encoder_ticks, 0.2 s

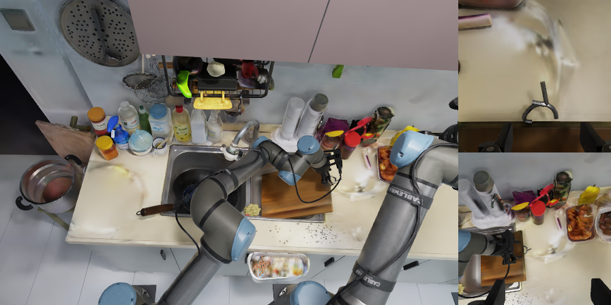R joints -115 -74 -70 -98 98 -13, 338 -568 627, 49 -8 -87, -17 -98 0, 82. L joints -133 -149 -50 -48 67 46, 509 -503 90, -2 -56 -83, -100 7 -2, 67. Camera -117 6 1314, 52 -4 -85, -1 -100 4
742,1203,1250,932,3162,1898,82,532,357,1482,1501,2808,2570,67

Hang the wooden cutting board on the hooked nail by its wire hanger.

742,1203,1250,932,3162,1898,83,527,320,1513,1518,2802,2559,66
